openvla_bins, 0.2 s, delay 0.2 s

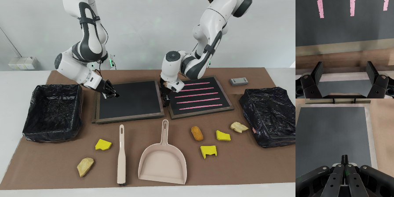R -173 -18 954, 61 41 68, 12 80 -59, 0. L 98 17 1060, -6 63 78, 10 78 -62, 81. Camera 889, 0 -60 -80

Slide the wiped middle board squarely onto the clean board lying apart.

128 128 128 128 128 128 0 125 128 128 127 128 128 234
